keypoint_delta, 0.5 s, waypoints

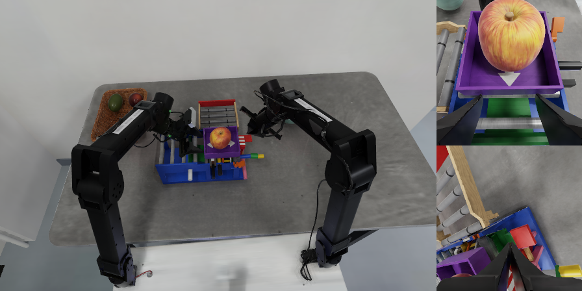R 100 725 556, -43 87 23, 78 49 -39, 0. L -74 719 504, 70 71 4, 6 0 -100, 61. Camera 865, -1 82 57, 100 1 0

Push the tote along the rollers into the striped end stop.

R507487506463481501532520484 L490491500500500501502501492
